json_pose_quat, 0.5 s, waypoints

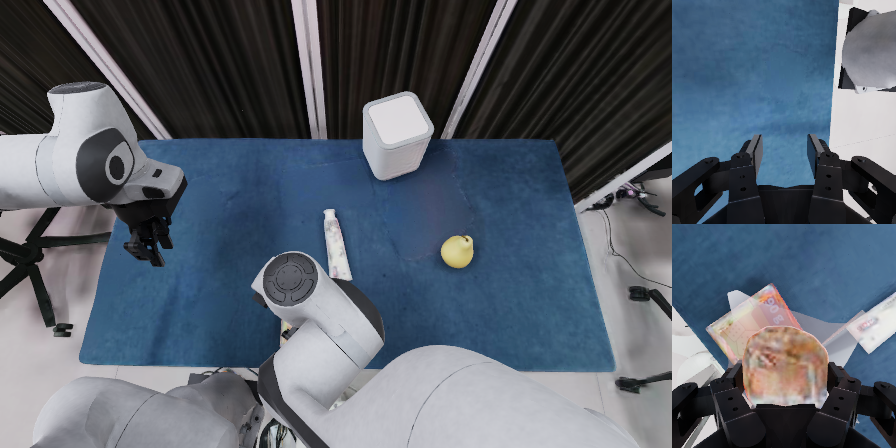R 205 71 109, 0 0 -100, 89 -46 0, 67. L 287 379 186, -43 -4 -90, -90 -9 43, 40. Camera 116 -1 863, 36 6 -93, 10 -99 -2
{"right": {"position": [0.205, 0.071, 0.109], "rotation": [0.002, 0.856, 0.518, -0.001], "gripper": 0.067}, "left": {"position": [0.287, 0.379, 0.186], "rotation": [0.162, 0.722, -0.656, -0.149], "gripper": 0.040}}

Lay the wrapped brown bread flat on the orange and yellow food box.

{"right": {"position": [0.189, 0.091, 0.091], "rotation": [-0.002, 0.862, 0.507, -0.002]}, "left": {"position": [0.287, 0.380, 0.186]}}
